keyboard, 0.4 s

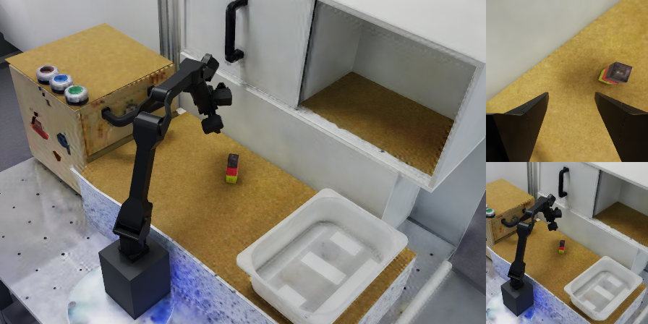R -27 1018 1381, 35 92 18, 21 11 -97, 59. Camera 1184, 4 65 76, 100 -6 0

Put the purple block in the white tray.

> d40 f26 s64 k6 e16 j2 x1
